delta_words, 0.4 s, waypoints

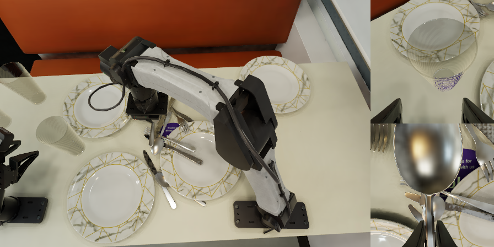R -103 568 291, 1 100 -1, 100 -1 -2, 11. L -412 522 184, 29 64 71, 88 11 -47, 54. Camera 688, -2 90 44, 100 2 0

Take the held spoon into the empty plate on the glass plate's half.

R right 0 close 11 L right 46 up 32 away 10 tipaway 8 ccw 14 tipright 10 close 10
